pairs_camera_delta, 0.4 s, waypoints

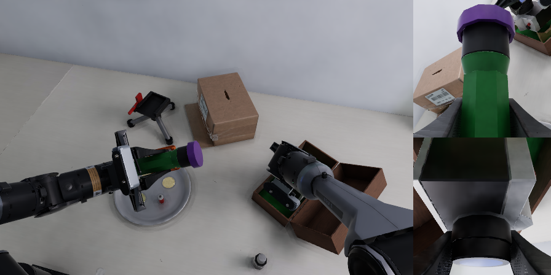R 247 75 690, 46 13 88, -69 -56 45, 46. L -97 52 593, 79 -20 58, 24 97 2, 36. Camera 688, 0 -60 -80

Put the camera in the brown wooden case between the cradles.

R: position x=+0 y=+10 z=+13 rotation rx=+0.0 ry=-0.1 rz=-0.5 grip=-46 | L: position x=+0 y=+0 z=+1 rotation rx=+0.1 ry=-0.1 rz=-0.5 grip=-36
